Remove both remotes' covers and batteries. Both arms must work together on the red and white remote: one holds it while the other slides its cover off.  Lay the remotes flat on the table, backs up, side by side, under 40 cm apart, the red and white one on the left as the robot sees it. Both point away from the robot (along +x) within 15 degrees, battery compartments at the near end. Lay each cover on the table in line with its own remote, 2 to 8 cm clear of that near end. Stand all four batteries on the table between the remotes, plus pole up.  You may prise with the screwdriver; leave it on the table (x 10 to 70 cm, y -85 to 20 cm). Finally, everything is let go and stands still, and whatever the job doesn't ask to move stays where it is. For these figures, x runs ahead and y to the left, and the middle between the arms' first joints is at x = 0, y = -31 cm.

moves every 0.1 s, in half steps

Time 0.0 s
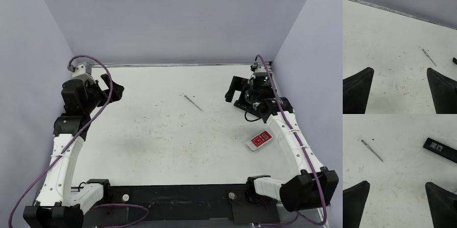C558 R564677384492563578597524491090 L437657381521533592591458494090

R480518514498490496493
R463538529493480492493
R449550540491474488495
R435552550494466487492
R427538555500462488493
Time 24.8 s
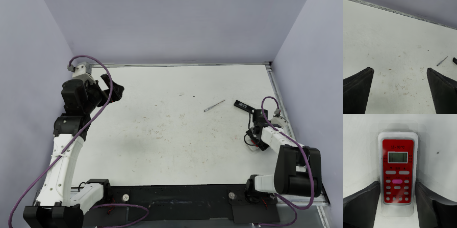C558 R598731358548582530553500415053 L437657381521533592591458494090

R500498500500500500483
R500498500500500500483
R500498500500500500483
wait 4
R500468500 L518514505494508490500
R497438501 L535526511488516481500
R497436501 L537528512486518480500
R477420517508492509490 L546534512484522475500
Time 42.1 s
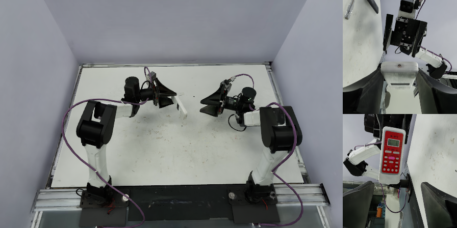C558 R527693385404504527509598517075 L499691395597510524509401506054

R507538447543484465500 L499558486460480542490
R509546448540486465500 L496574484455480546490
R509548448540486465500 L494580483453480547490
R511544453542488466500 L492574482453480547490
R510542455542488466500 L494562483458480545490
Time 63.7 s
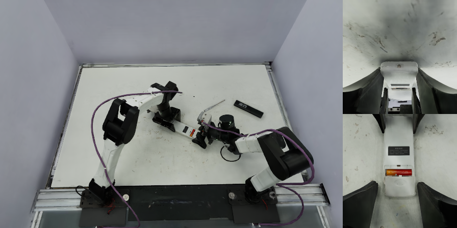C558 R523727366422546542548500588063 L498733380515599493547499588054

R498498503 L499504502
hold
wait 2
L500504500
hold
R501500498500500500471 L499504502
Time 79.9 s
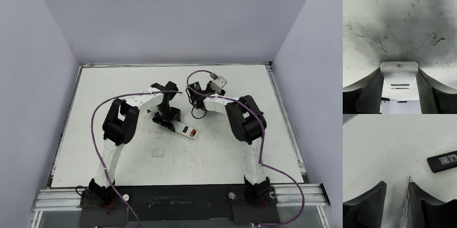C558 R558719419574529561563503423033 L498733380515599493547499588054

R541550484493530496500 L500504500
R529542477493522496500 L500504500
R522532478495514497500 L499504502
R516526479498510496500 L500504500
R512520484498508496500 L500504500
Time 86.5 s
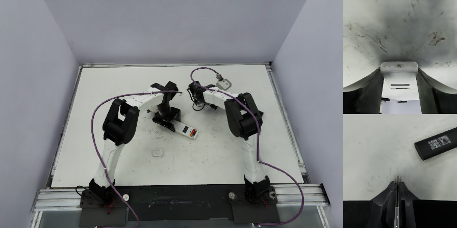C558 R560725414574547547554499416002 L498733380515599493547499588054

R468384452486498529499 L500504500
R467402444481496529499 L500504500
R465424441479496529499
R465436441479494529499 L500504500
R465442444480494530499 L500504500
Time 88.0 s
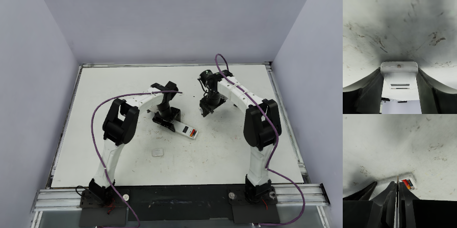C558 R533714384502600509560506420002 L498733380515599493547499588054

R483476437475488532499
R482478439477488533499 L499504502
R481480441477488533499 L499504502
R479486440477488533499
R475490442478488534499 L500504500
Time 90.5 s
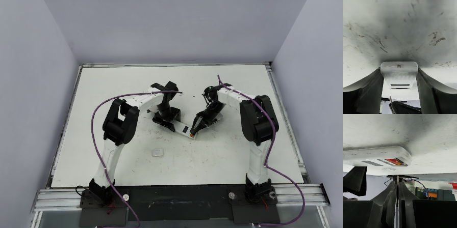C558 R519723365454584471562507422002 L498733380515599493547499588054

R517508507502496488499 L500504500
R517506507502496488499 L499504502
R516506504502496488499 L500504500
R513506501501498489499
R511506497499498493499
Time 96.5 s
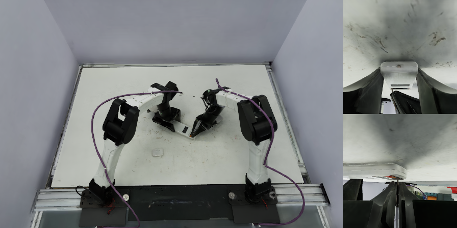C558 R520728364458586471562504422002 L498733379515599493549499587054

R495530501 L501504503
R495530501 L501504503
R495530501 L502504501
R495530501 L501504503
R495530501 L502504501
R495530501 L502504501
R495530501 L502504501
R495530501 L502504501
R495530501 L502504501
R495530501 L501504503
R495530501 L501504503
R495530501 L502504501
R495530501 L502504501
R494532503496498491499 L502504501
R494532503494498483499 L502504501
R493532505495498481499 L502504501
R492534507495498481499 L502504501
R492534507502500492499 L501504503
R493536508508500502499 L502504501
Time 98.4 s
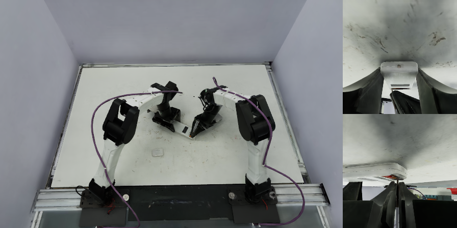C558 R519728364463588470563500422002 L498733379515599493549499587054

R494536506514500508499 L502504501
R494536506516500512499 L502504501
R494536506517500514499 L503504502
R495536509516500516499 L502504504
R495536509518498517499 L502504504
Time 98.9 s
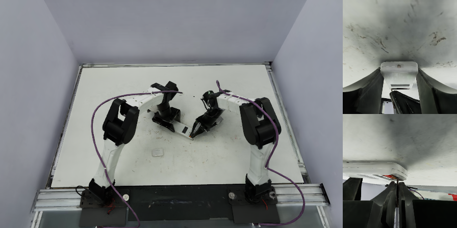C558 R519729364456588479561512422002 L498733379514599493550499587054

R495534509520498518499 L502504504
R497534510521496519499 L502504504501494503490
R496534511523496520499 L502504504501494503490
R498534512524494518499 L502504504501494503490
R498532512525494517499 L502504504501494503490
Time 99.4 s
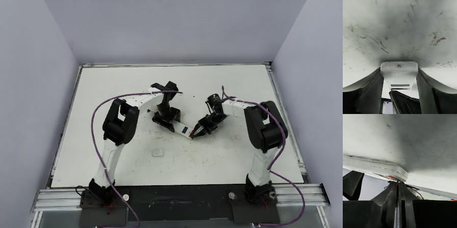C558 R519729363445583489557527423002 L498733379514599493550499587054

R498532512525492517499 L505504503501494503490
R499532513526492515499 L505504503499494502490
R500532512521492512499 L504504505499494502490
R499532513516494509499 L505504503499494502490
R499532513510494506499 L505504503499494502490
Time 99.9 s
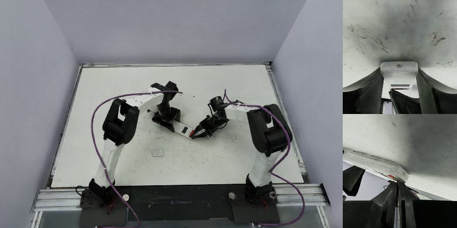C558 R519729363441581496556537426002 L498733379514599493550499587054

R502532513509494505499 L505504503499494502490
R502532513507494504499 L505504503499494502490
R502532513507494504499 L505504503499494502490
R500532512507494504499 L505504503499494502490
R502532513507494504499 L505504503499494502490
R502532513507494504499 L505504503499494502490
R502532513507494504499 L505504503499494502490
R502532513507494504499 L505504503499494502490
R502532513507494504499 L505504503499494502490
R502532513507494504499 L505504503499494502490
R500532512511496501499 L505504503499494502490
R500530512513498501499 L505504503499494502490
R500530512517500498499 L505504503499494502490
R500528512519502495499 L505504503499494502490
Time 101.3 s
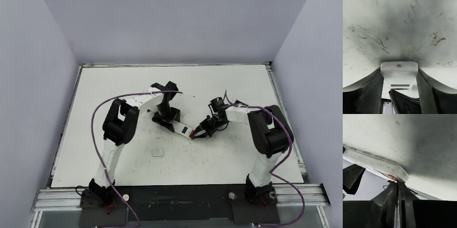C558 R519729363439580499555541428002 L497733379514599493550499587054

R500526512520504493499 L505504503499494502490
R500524512519506490499 L507504504500494500490
R502524513520506486499 L507504504500492500490
R502522513520506486499 L507504504500492500490
R502522513520506486499 L507504504500492500490
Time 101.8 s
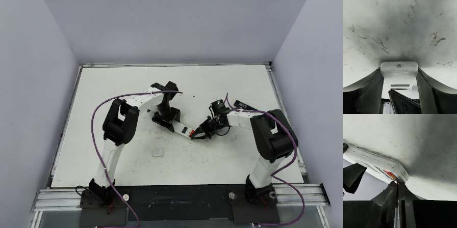C558 R519729363441580508554547430002 L497733379514599493550499586054

R502520513520508486499 L505504503499492502490
R502518513520508486499 L507504504499492502490
R501516514518510485499 L507504504500492500490
R501514514518510485499 L507504504500492500490
R503512515517510487499 L507504504500492500490
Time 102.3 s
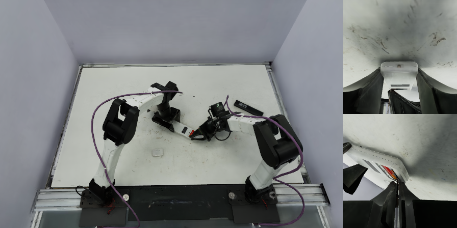C558 R518729363445582517553550432002 L497733379514599493550499586054

R503510515517510487499 L507504504500492500490
R503508515517510487499 L507504504499492502490
R503506515519510488499 L507504504500492500490
R503504515519510488499 L507504504500492500490
R503502515518510489499 L507504504500492500490
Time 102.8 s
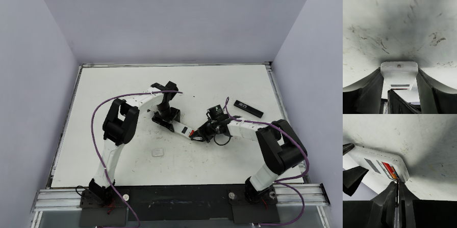C558 R519729363451583527553552433002 L497733379513599493551499586054

R501498514517510491499 L507504504500492500490
R502496513517512491499 L507504504500492500490
R502494513517512491499 L507504504500492500490
R503490511517510494499 L507504504500492500490
R504486509517510494499 L507504504500492500490
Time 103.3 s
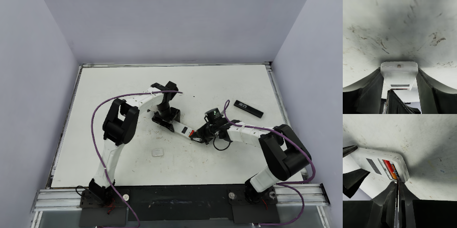C558 R519728362458583536552555435002 L497733379513599493551499586054

R503486511514506496499 L507504504500492500490
R503488511508504498499 L507504504500492500490
R503488511 L507504504500492500490
R501488510 L507504504500492500490
R501488510 L507504504500492500490
R501488510 L507504504500492500490
R501488510 L507504504499492502490
R501488510 L507504504500492500490
R501488510 L507504504500492500490
R501488510 L507504504500492500490
R501490510 L507504504500492500490
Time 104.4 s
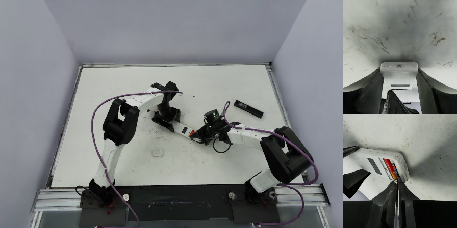C558 R519728362461583540552556435002 L497733379513599493551499586054

R501490510 L507504504500492500490
R500490509 L507504504500492500490
R500490509 L507504504500492500490
R498492508 L507504504500492500490
R498492508 L504504505500492500490
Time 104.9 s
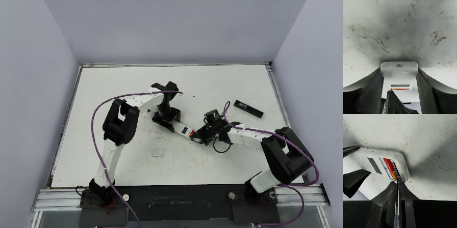C558 R519728362461583539552555435002 L498733379514599493551499586054

R497492510 L506504506500492500490
R495492509 L504504505500492500490
R496494507 L503504506500492500490
R496494507 L503504506500494500490
R494494506 L504504505500494500490
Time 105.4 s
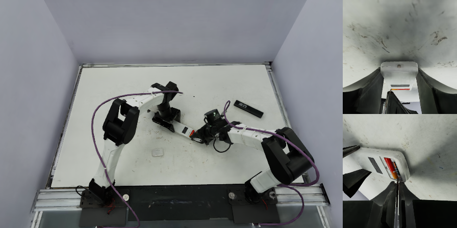C558 R519727362461583540553556436002 L498733379513599493550500587054

R494496506 L504504505500494500490
R496500507 L504504505
R496502507 L504504505
R496502507 L504504505
R494502506 L504504505
R494502506 L504504505
R494502506 L504504505
R496502507 L504504505
R496502507 L504504505
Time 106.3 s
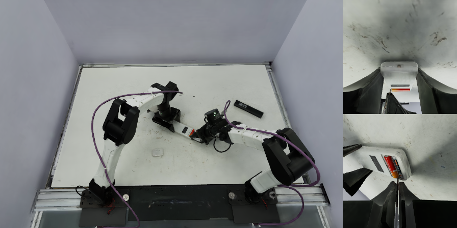C558 R519727362461583540553556436002 L498733379513599493549500587054

R497502505 L504504505
R497502505 L504504505
R499502506 L505504503
R500500504 L505504503
R500500504 L505504503
R500500504 L505504503
R500502504 L505504503
R500500504 L505504503
R500500504 L505504503
R500500504 L505504503
R506486494 L505504503
R512474484 L505504503
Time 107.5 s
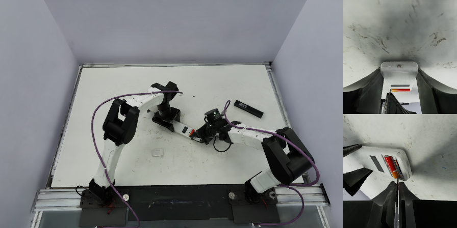C558 R519727363460583540552556436002 L497733379513599493549500587054

R524452491507500495499 L505504503
R535430499512498486499 L505504503
R549422528521494475499 L505504503
R557428553525490464499 L505504503
R565456560523488456499 L505504503
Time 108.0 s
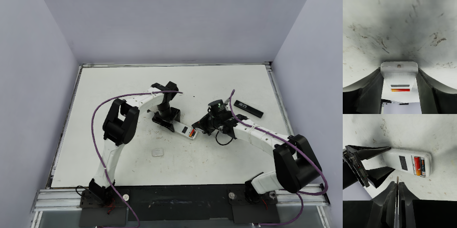C558 R522712372463577553555564446002 L497733379513599493549500587054

R566478554520486452499 L505504503
R557504530510486458499 L505504503
R557520530509486457499 L505504503
R556520539513486457499 L505504503
R547516534512488463499 L505504503
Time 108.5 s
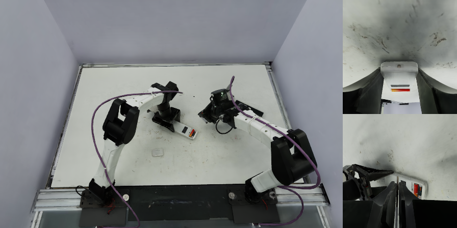C558 R530710384476575561570557457002 L497733379513599493549500587054

R547508547517488462499 L505504503
R545500558523486463499 L505504503
R537496553521488468499 L505504503
R542496560523488467499 L505504503
R543494566525488464499 L505504503
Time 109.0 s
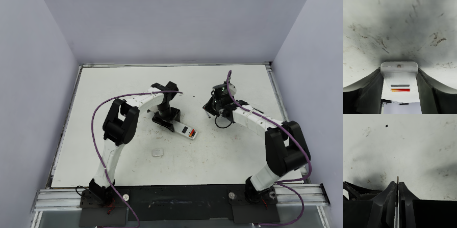C558 R536711396485570569581549468002 L497733379513599493549500587054

R537492556522488469499 L505504503
R539492561524488465499 L505504503
R540490567527488465499 L505504503
R535488556524490470499 L505504503
R537488565526490466499 L505504503
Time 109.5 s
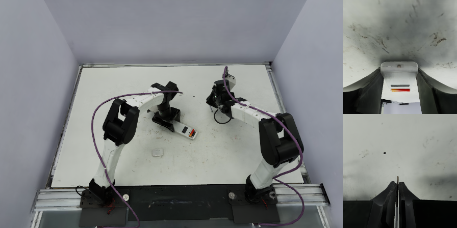C558 R542712408491562578590539479002 L497733379513599493549500587054

R541486569527488465499 L505504503
R533484560524490470499 L505504503
R538486567526490466499 L505504503
R538488570529488466499 L505504503
R533486560524490470499 L505504503
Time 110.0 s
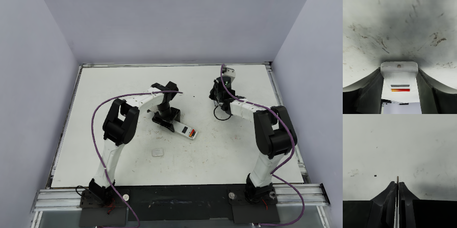C558 R547712421496551586596526489002 L497733379513599493549500587054

R533498563525490468499 L505504503
R534506565528488467499 L505504503
R529504562527490469499 L505504503
R531512566527488469499 L505504503
R530508568529488468499 L505504503
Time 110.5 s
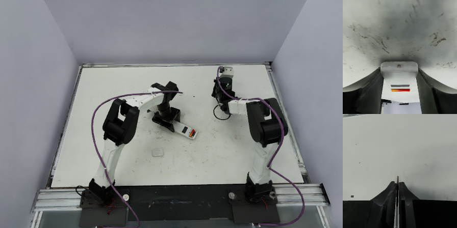C558 R554719432499540592599511496002 L497733379513599493549500587054

R525498569530488471499 L505504503
R514490547522490478499 L505504503
R503478523514490487499 L505504503
R495482509511492493499 L505504503
R492498507507492495499 L505504503
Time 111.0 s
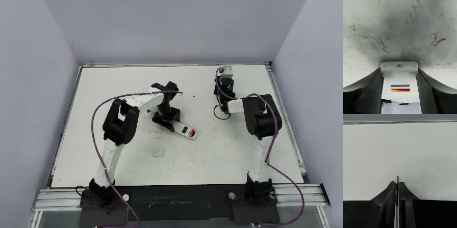C558 R558721440501530595600502498002 L497733379513599493549500587054

R494518503505494496499 L505504503
R494536499499494497499 L505504503
R494536494498494496499 L505504503
R494518494499494497499 L505504503
R494510494 L505504503
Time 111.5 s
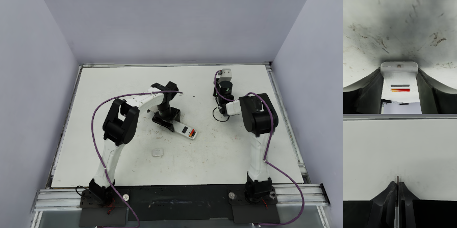C558 R558726441501529596600502499002 L497733379513599493549500587054

R495510493 L505504503
R496520491498494496499 L505504503
R495528488495494497499 L505504503
R495530488495494497499 L505504503
R495524488495496497499 L505504503
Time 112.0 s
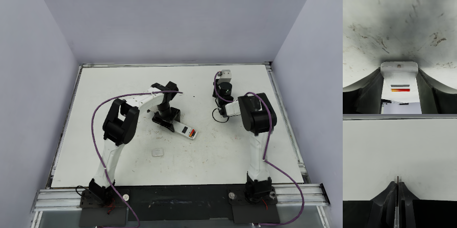C558 R557728441501528596600502499002 L497733379513599493549500587054

R495518488495496497499 L505504503
R497512489495496497499 L505502503
R495508488495496497499 L505504503
R495508488495496497499 L505504503
R497508489495496497499 L505504503
R495508488495496497499 L505504503
R497508489495496497499 L505504503
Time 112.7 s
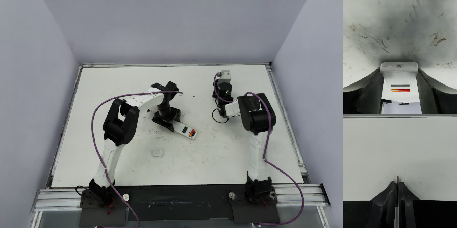C558 R557729441500528596600501499002 L497733379513599493549500587054

R497508489497496498499 L505504503
R499508490 L505504503
R499504493 L505504503
R499502495 L505504503
R499502495 L505504503
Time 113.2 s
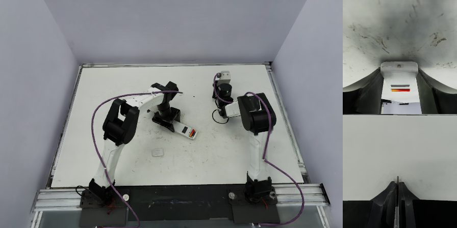C558 R557730440499528596600500501002 L497733379513599493549500587054

R500502496 L505504503
R500502496 L505504503
R500502496 L505504503
R500502496 L505504503
L505504503
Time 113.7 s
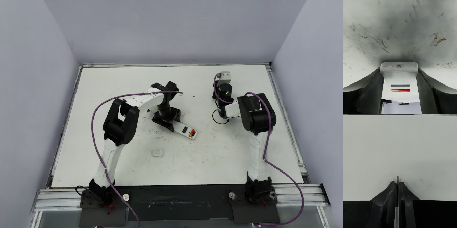C558 R557730440499528596600501501002 L497733379513599493549500587054

L505504503
L505504503
L505504503
R500502500498500499523 L505504503
R500502500498502499523 L505504503
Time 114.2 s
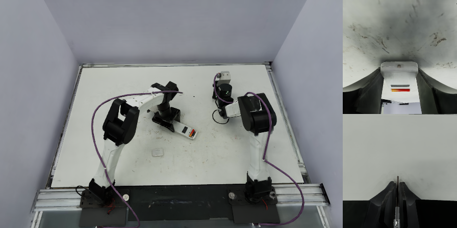C558 R556730440498529596600501502013 L497733379513599493549500587054

R502502501498502499519 L505504503
R504502500 L505504503
R504502500 L505504503
R504502500 L505504503
R504502500 L505504503
R504470500 L505504503
R504440500 L505504503
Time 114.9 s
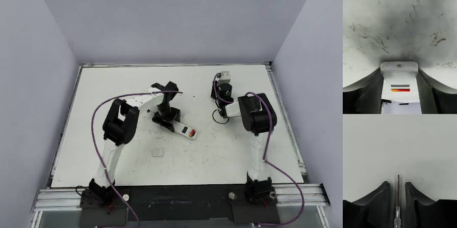C558 R557730439498531595600500502023 L497733379513599493549500587054

R496408491 L505504503
R487378486505504503500 L505504503
R471380470510508506500 L505502503
R455402449512510507500 L505504503
R446436433507512508500 L505502503
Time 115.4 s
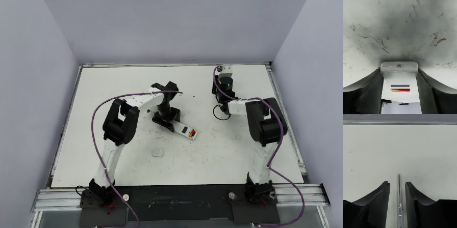C558 R555714432503533594600498497023 L497733379513599493549500587054

R458468448504510509500 L505504503
R467474449506514510500 L505504503
R471468446507518511500 L505504503
R465464432509520512500 L505504503
R465456452511516513500 L505504503
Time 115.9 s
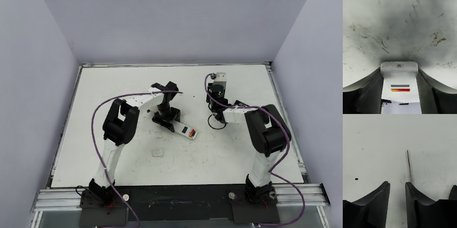C558 R547714418509538592600498491023 L497733379513599493549500587054

R465456452513516514500 L505504503
R472466447512518516500 L505504503
R469476429508520514500 L505504503
R469476445508516514500 L505504503
R468472447510516515500 L505504503
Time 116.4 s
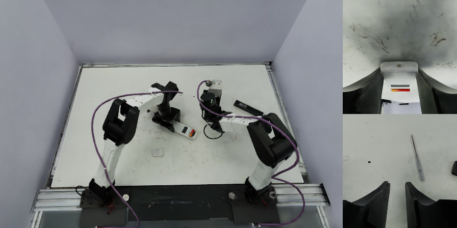C558 R541711405515538591599500484023 L497733379513599493549500587054

R472474445510520515500 L505504503
R468482427506522513500 L505504503
R472482445506518513500 L505504503
R472484445506520513500 L505502503
R475488442505524512500 L505504503
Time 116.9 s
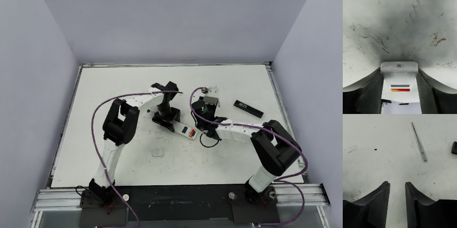C558 R536709393521539590597503476023 L497733379513599493549500587054

R465490427505524512500 L505504503
R469486445506520513500 L505504503
R467480453509524512500 L505504503
R460476457511528513500 L505504503
R446478446511530513500 L505504503
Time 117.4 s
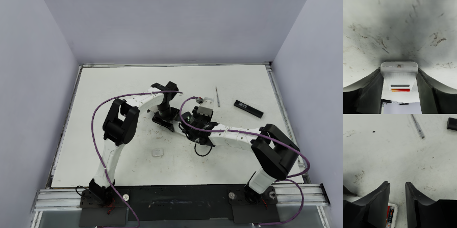C558 R528709380528541587594504467023 L497733379513599493549500587054

R456492456508524509500 L505504503
R468516452502526504495 L505504503
R477524452502528501495 L505504503
R465520452504526500500 L505504503
R464516454506524501500 L505504503
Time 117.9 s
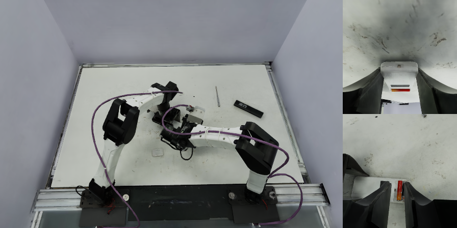C558 R519712369537544582590505457019 L497733379513599493549500587054

R486510469507520499500 L505504503
R501500487509516500500 L505504503
R504494500509510500500 L505504503
R498506508509506500500 L505504503
R490516510509502500500 L505504503
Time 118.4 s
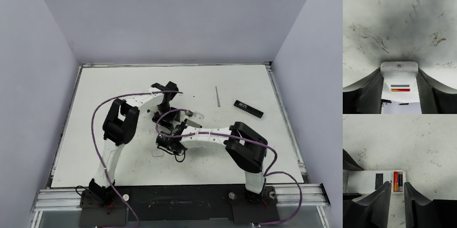C558 R519713365543544579587505450019 L497733379513599493549500587054

R487524511509502500500 L505504503
R487524511509500500500 L505504503
R489526512509500500500 L505504503
R490526510509500500500 L505504503
R492530509507500499500 L505504503
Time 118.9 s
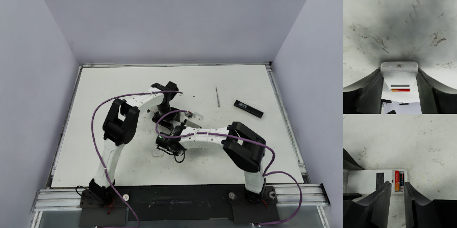C558 R519716365543544579586506450019 L497733379513599493549500587054

R493534508508500498500 L505504503
R493536508508500498500 L505504503
R493530508508500498500 L505504503
R493524508508500498500 L505504503
R493516508507500499500 L505504503
